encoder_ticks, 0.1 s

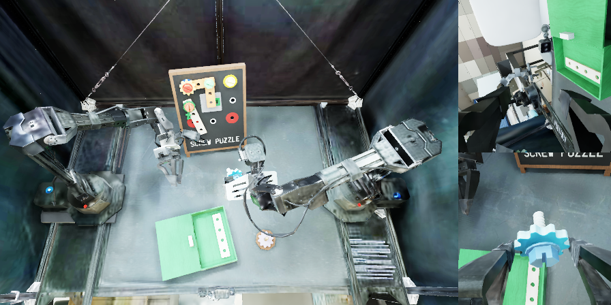R joints 20 0 8 -44 72 108, -14 -41 243, 54 43 -72, 33 -90 -29, 53. L joints 36 3 30 -65 89 49, -7 138 196, -87 -33 -35, 40 -9 -91, 49. Camera -286 -20 962, 44 -1 -90, -1 -100 0
2281,2043,2137,1547,2872,3278,53,2453,2086,2393,1309,3058,2600,49

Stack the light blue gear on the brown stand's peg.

2281,2043,2137,1547,2872,3278,12,2465,2135,2393,1215,3045,2553,54
